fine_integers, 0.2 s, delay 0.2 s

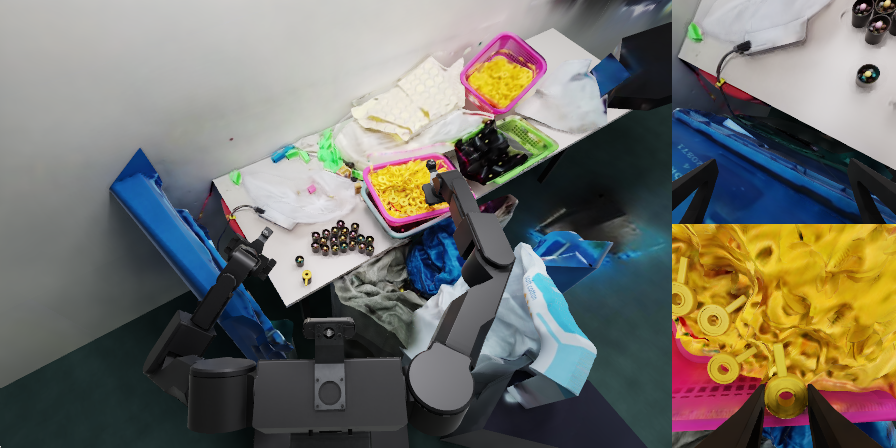R 650 -347 177, 25 5 -97, 25 -97 1, 31. L 448 231 191, 58 1 -81, -49 -80 -36, 99. Camera -117 -4 1301, 52 -1 -86, -2 -100 1
64961,-34704,17735,-30686,-3900,-4070,3094,44778,23050,19098,-26660,8953,-8560,9874

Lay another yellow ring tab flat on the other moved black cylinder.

60940,-24597,19055,-30262,-5210,-4283,2587,44802,22905,19297,-26653,8948,-8559,9874
